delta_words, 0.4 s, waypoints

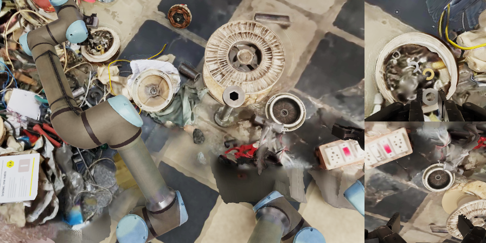R 475 868 186, 2 88 47, -100 -1 7, 87. L -457 1160 652, 0 100 0, -9 0 -100, 25. Camera 1280, -3 97 23, 100 4 0

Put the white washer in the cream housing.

R open 1 L right 126 up 86 near 28 cw 4 close 17
